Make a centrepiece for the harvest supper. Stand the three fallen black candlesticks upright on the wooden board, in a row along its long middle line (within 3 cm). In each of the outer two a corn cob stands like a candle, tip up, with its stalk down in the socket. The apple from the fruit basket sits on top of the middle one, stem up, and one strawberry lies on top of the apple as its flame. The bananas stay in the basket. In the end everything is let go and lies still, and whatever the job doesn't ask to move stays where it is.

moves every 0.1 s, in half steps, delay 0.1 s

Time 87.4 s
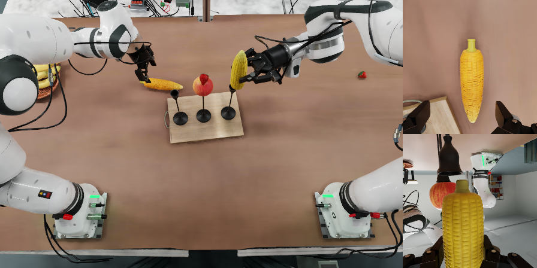C569 R522671369409502459541496409053e621597310 L437729411519598495518501598090e383602320

R480484512506504508490 L508518516
R484482512506504506490 L510516516
R490480510506504506490 L510514514
R492480510506504506490 L510514514
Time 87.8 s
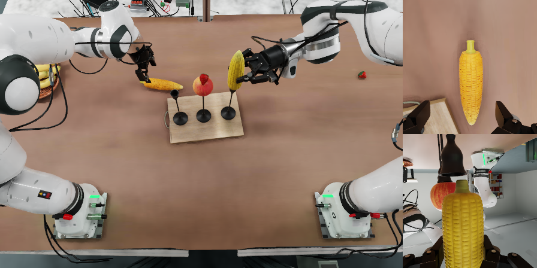C569 R520672369409501459541497409053e620598311 L437730411518598496517501598090e383602321

R494478510506504506490 L510514514
R494478510506504506490 L508514512
R496482508504502504490 L506510508
R498488504 L502506504
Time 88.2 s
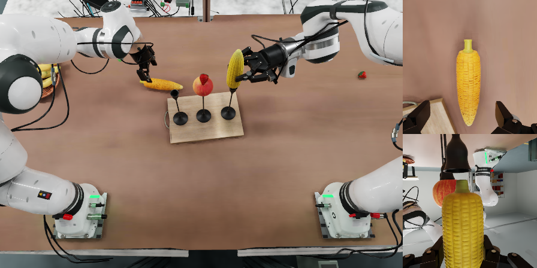C569 R519671370408500460540498408053e620598311 L438731412518598496516501599090e384603322

R502492502
R504496500
R504498498 L498496498
R504498498 L498496498
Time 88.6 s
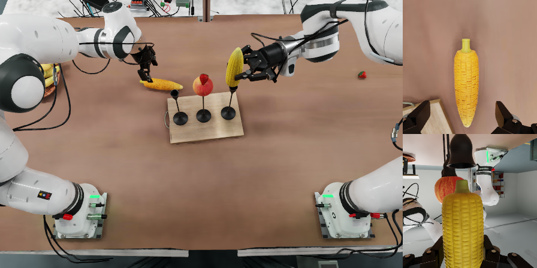C569 R519670371408500460540500408053e620598311 L438732413518598496516501599090e384604323

R504498498 L498496496
R504498498 L498496496
R502498496 L498496496
R502498496 L498496496
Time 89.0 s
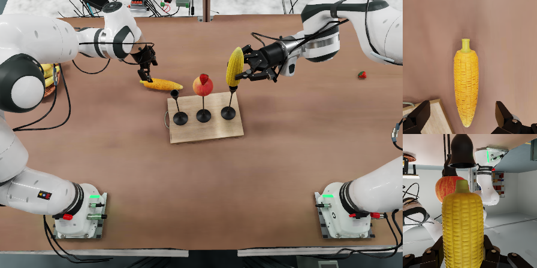C569 R519670371408500460540500408053e620598311 L438732413518598497516501599090e384604323

R502498496 L498496496
R502498496 L498496496
R502500496 L498496496
R502500496 L498496496
R502500496 L498498496
R502502496 L498500496
L498500494
L498502494
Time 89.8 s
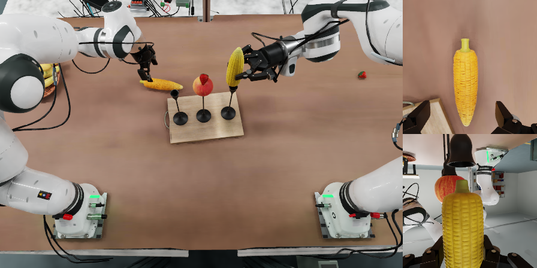C569 R519669371408500460540500408053e620597311 L438731413518598497516500599090e384604323

L498500496
hold
hold
hold
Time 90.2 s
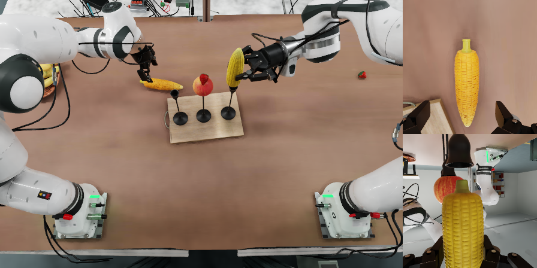C569 R519670371408500460540500408053e620597311 L438732413518598497516501599090e384604323

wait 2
R502502502 L506530500
R504504502 L510560500
R504506502 L514568502
R506508502 L520582508
R506510502 L522584512
R506510502 L522578514
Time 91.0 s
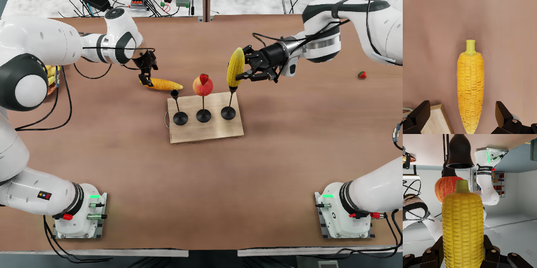C569 R520670371408500461539499408053e621597311 L438739411517598496516502599090e385606325

R504512502 L522568516
R504512500 L520558518
R504514500 L520548520
R504514500502500500490 L518540520
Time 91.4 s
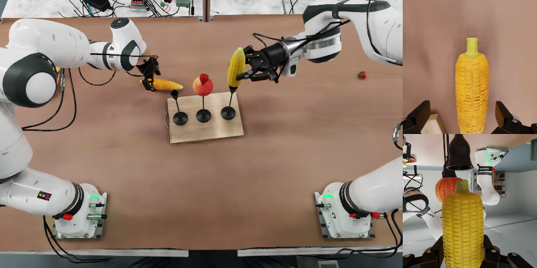C569 R520670371408500461539499408053e621597311 L439747410517598495516502599090e387609329

R502514502 L516530522
R502514502 L516530522
R502514502 L516530522
R502514502 L516534522
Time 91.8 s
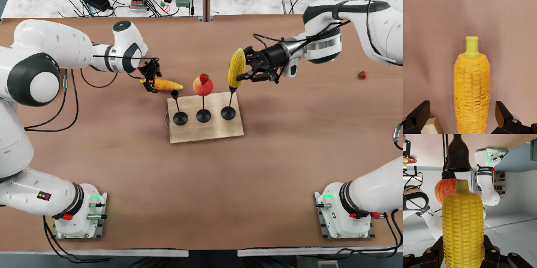C569 R520671371408500461539498408053e621597311 L440750410517598495516502599090e387611330

R500516502 L516536520
R500514502 L516532520
R500514502 L514526520
R500512504 L514520522
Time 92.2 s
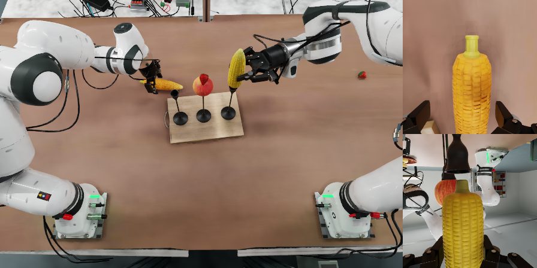C569 R520671371408500461539498408053e621597311 L441752410517598495516502599090e388612331

R500512504 L512516522
R500512504 L512516522
R500510502 L512516520
R498510502 L510518518
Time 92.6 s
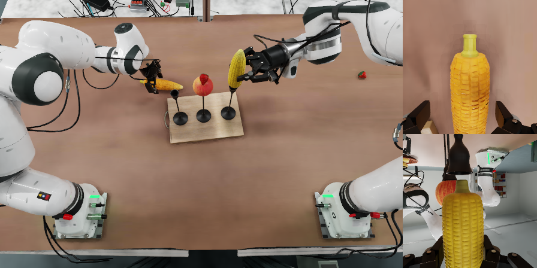C569 R521672371408500462538500408053e621597311 L441753411517598496516501599090e388613332

R498506500 L506514512
L502510508
L500502504
R498496500 L498496500
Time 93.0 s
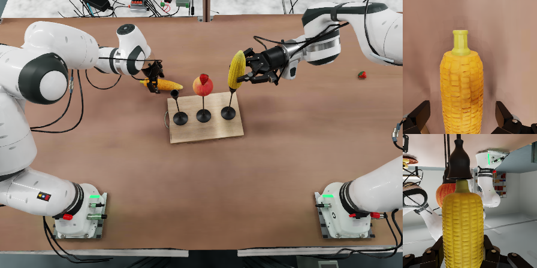C569 R521673371408500462538500408053e621598312 L442755413518598496516501599090e389615334

R498496500 L498494498
L498494496
L498494496
L498494496
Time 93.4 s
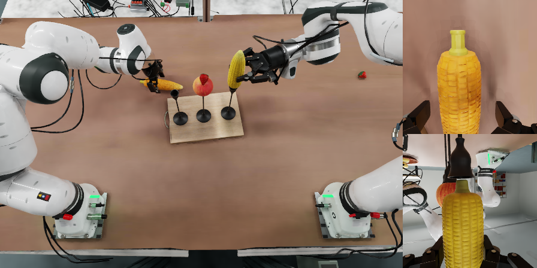C569 R520673371408500461539500408053e621598312 L443755413518598497516501599090e389615334

L498494496
L498494496
L498494496
L496496494
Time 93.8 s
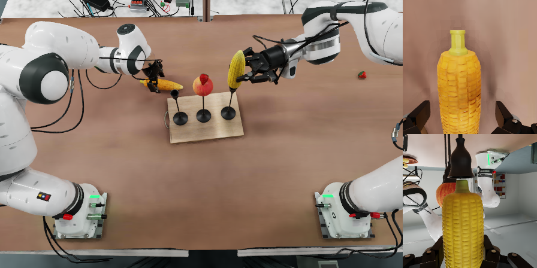C569 R520673371408500461539500408053e621598312 L443755413518598497516500599090e389615334

L496496494
L496498494
L496500492
L496500492
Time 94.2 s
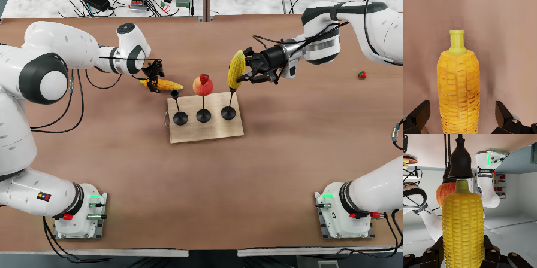C569 R520673371408500461539500408053e621598312 L443755413518598497516500599090e389615334

R500502500 L498500494
R500506502
R500510502
R500516502
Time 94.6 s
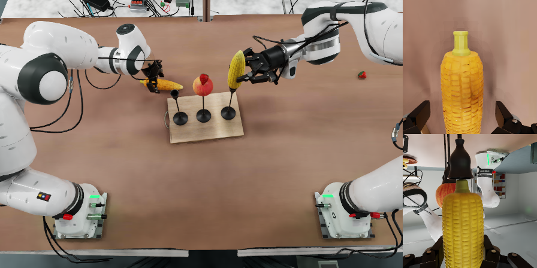C569 R521673371408500461539500408053e620598312 L442755413518598497516501599090e389615333

R500518502
R500514502
R500508502
hold
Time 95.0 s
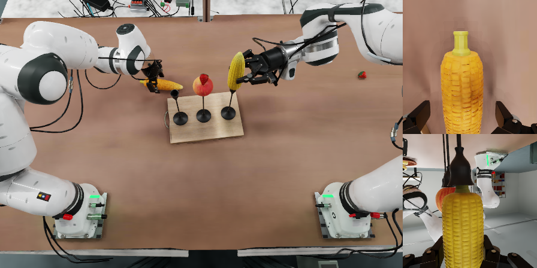C569 R521675371408500461539499408053e620599313 L442754413518598497516500599090e389615333

hold
hold
hold
hold
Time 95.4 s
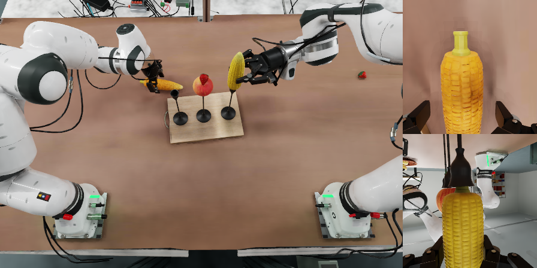C569 R521676371408500461539499408053e620599314 L442754413518598497516500599090e389615333

hold
R500506498
R500510498 L500500500
R500512498
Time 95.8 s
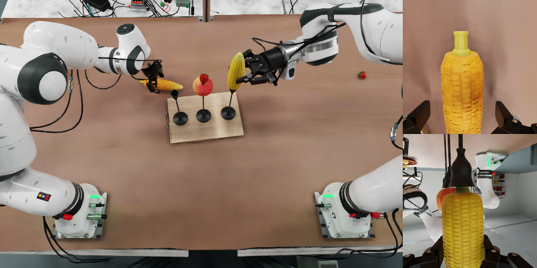C569 R521676371408500461539500408053e620599314 L442754412518598497516501599090e389615333

R500514498
R500512500
R500508500
R500506500
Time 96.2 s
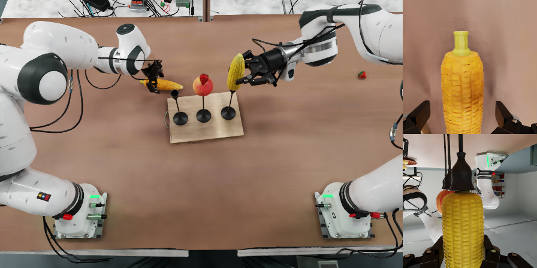C569 R521677371408500461539500408053e620599315 L442755412518598497516501599090e389615333

R500506500
R500506500500500498537 L500500500500500500460
R500506500500500498537 L500500500500500500460
R500506500500500498537 L500500500500500500460
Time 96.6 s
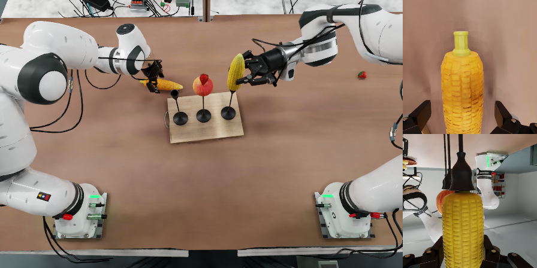C569 R521677371408500461539500408056e620600315 L442755412518598497516501599079e389615333

R500506500500500498531 L500500500500500500460
R498504502500500498518 L500500500500500500460
R498500502502500500506 L500500500500500500460
L500500500500500500460
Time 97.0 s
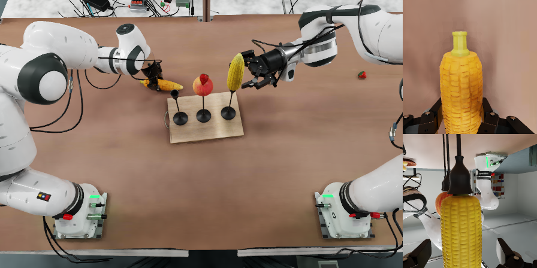C569 R521678371408500460540500408090e620600315 L442755412518598496516501599053e389615333

L500500500500500500460
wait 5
R506500502 L502470498500500498490
R512498504 L504440496500500496490
R516498506 L506412492498498482490
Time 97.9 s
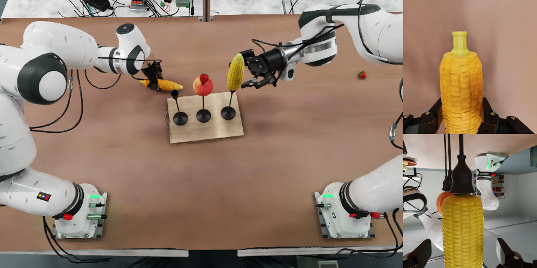C569 R521678371408501460540501408089e620600315 L442754412518598496516501599053e389614333

R520494508 L510394488496498470490
R518492506 L506402482494498464490
R520490506 L504406476492498460490
R524488506 L506408474492498458490
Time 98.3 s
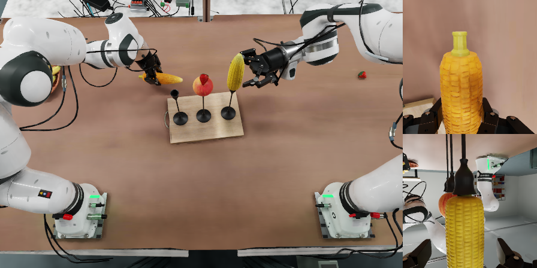C569 R522678372408502461539501408089e620600315 L444740412529596495517500599053e384608328

R524486504 L512418474494498462490
R528484504 L518416472494498460490
R530482504 L522410470494496458490
R528482504 L520418472494496462490
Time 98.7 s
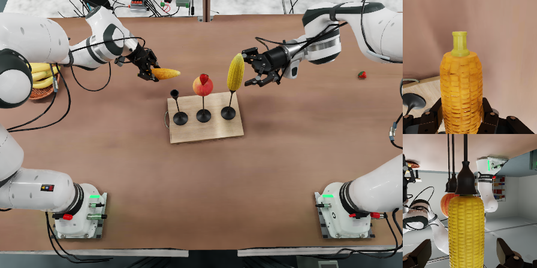C569 R524678374408502461539501408089e621600315 L445728409547588491517501598053e377603323

R530478504 L518414470494496460490
R530478506 L520410470494496458490
R528478504 L520416472496496462490
R530476504 L520414470496496462490
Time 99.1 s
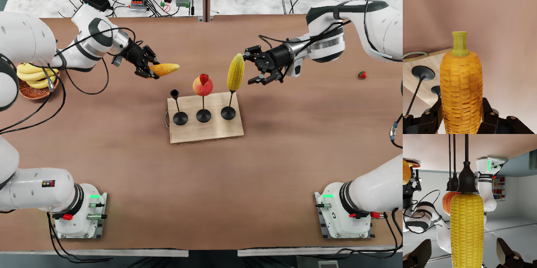C569 R527677375408502461539502408089e622600315 L448716405563577488518501598053e374599318

R530474504 L522410466494496460490
R528474502 L520418468494494462490
R530472502494500500500 L520416468494494460490
R530472502494500500500 L520414468494494458490
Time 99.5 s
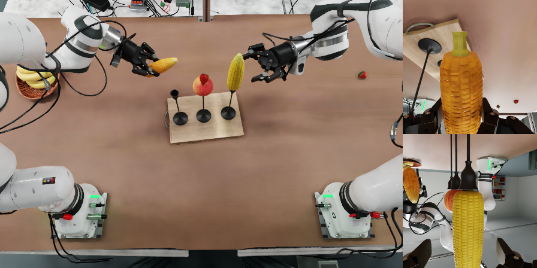C569 R530676377408502461539503408089e623600316 L451704400576563485518501598053e372597314

R530470500494498500500 L520422470496494462490
R530468500492498500500 L520420470496494462490
R530466500492498500500 L522416468496494460490
R528466500492498500500 L520422470496494464490
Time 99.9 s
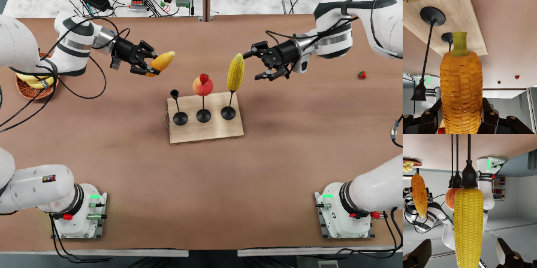C569 R533675378408502461539503408089e623600316 L455692394587546483519501598053e371595310

R528466500494500500500 L520420466494492462490
R530464500494500500500 L522418464494492460490
R528466498494500500500 L520426466494492462490
R530464498492498500500 L522428462494492462490
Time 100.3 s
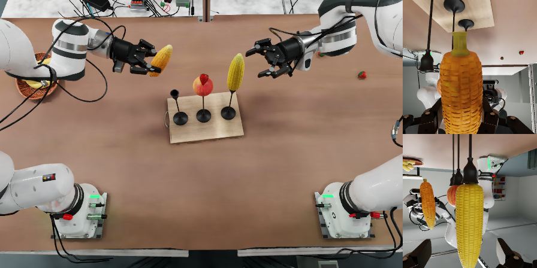C569 R535673379408502461539503408089e624599315 L459681388594528482519501598053e371593306

R530464498492498500500 L526428458494492460490
R528464498492498500500 L524434462494492464490
R528464500492498498500 L528444454494492464490
R526466498492498498500 L530452452494492464490
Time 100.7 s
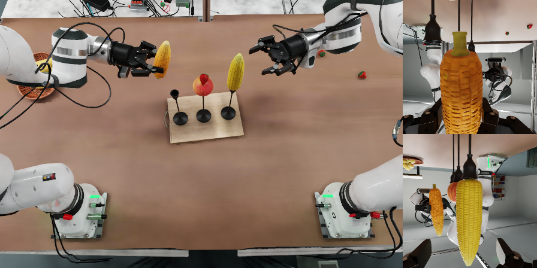C569 R538671380408501461539503408089e625599315 L463671381598509481519500598053e371592303

R526466498494500498500 L530460452494492466490
R520470496494500500500 L520474466494492476490
R520470494494500500500 L518488474494492480490
R518472492492498500500 L516494480496492484490
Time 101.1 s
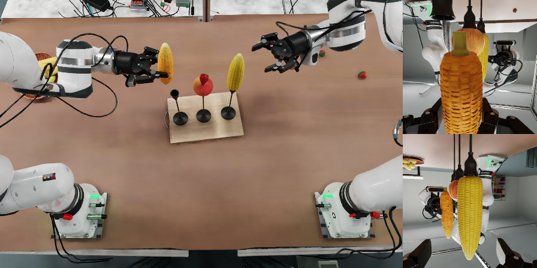C569 R540669382408502461539503408089e626599314 L468666373598493481519500598053e372591302

R518474492492498500500 L516498482496492484490
R518474492492498500500 L518502484496494486490
R516476494492498500500 L516502488496494488490
R516476494494498500500 L516502494496494488490
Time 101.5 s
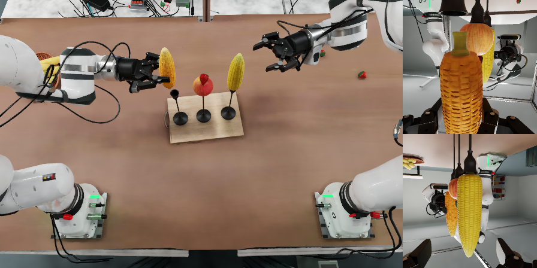C569 R541668382408501461539503408089e626599314 L469665368597487481519499598053e373591301

R516476494494498500500 L516502498496494488490
R516476494494500500500 L516502498494494488490
R516476492492500500500 L516504500494494488490
R514476492492500500500 L514504504494494490490
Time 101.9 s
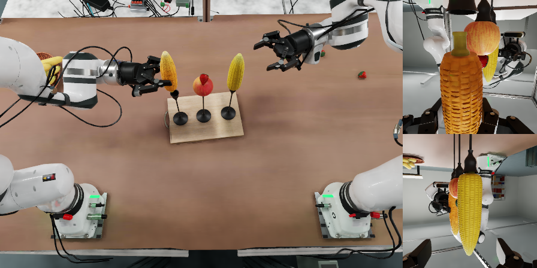C569 R542668382408502461539503408089e626599314 L471666365597483481519499598053e373592302

R514478490492498500500 L510504510496494492490
R512478490492498500500 L508502514496494494490
R512478490494498498500 L508500516496494494490
R512478492494500498500 L508500516496494494490
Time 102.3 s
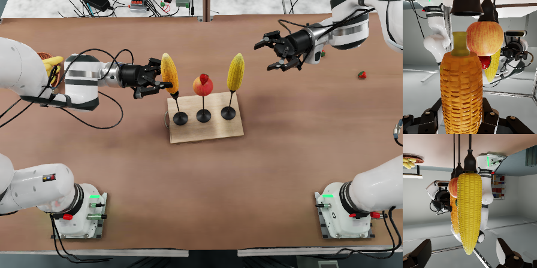C569 R542668382408501461539503408089e626598314 L471666364597482482519499598053e373592302

R510482494 L508500516496494494490
R508486494 L506502512496496496490
R504494492 L504502508
R500502492 L502502506
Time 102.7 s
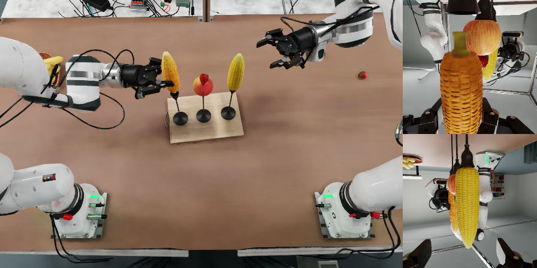C569 R544665382408501461539501408089e627598313 L472666365597479484517500599053e373592303

R498506494 L500500506
R498506494 L500498504
R498504498 L500498504
hold
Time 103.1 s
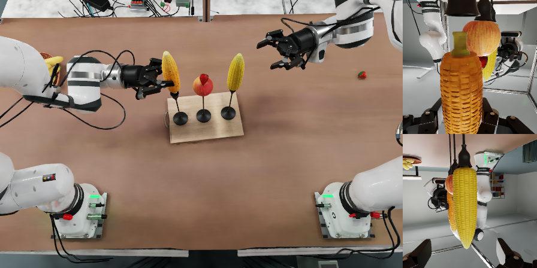C569 R544665381408501460540499408089e627597312 L472666366596479484516501599053e373592304

hold
R498498504
R498498504
hold
hold
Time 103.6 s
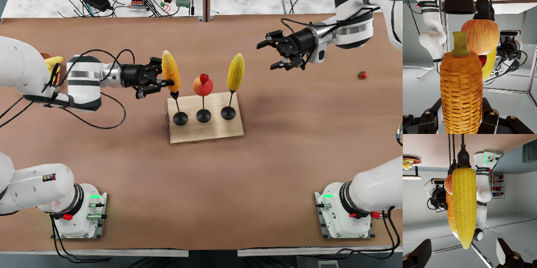C569 R544665381408501460540499408089e627597312 L472666366596479484516500599053e373592304

R498502504
R498502504
R498502504
hold
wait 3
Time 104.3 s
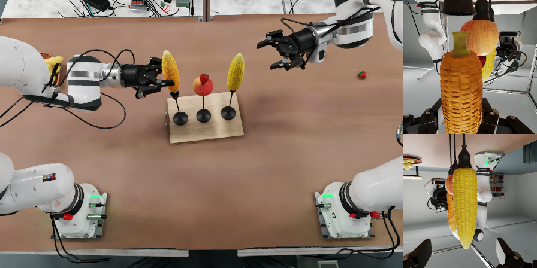C569 R544665381408501461539500408089e627597312 L472666366597479485516500599053e373592304

L498506498
L496510500
L496516500
L496520498
L496518498
L496514496
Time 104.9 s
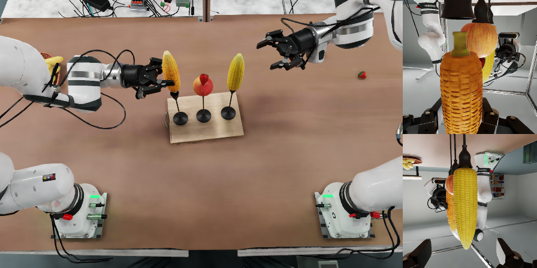C569 R544665381408501461539500408089e627597312 L472667367597480485515501599053e373593305

L496510496
L496508496
L496506496
L496506496
L496506496
L496506496
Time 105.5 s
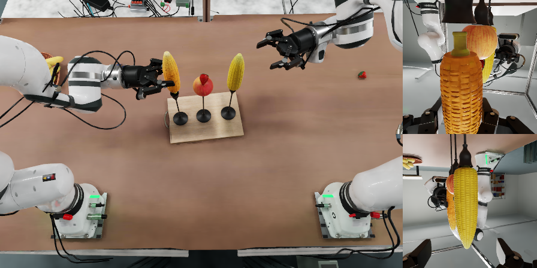C569 R543665381408501461539500408089e627597312 L472668367597479485515501599053e372593306

L496504498
hold
hold
hold
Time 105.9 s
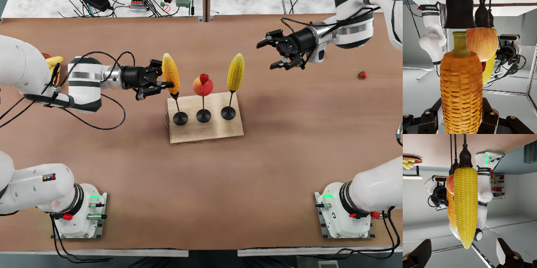C569 R543665381408501461539500408089e627597312 L472669366597480485516501599053e372593306

L500496498
L500496498
L500498496
L500498496
L500498498
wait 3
L500502498
L500506498
L500512498
L500518498
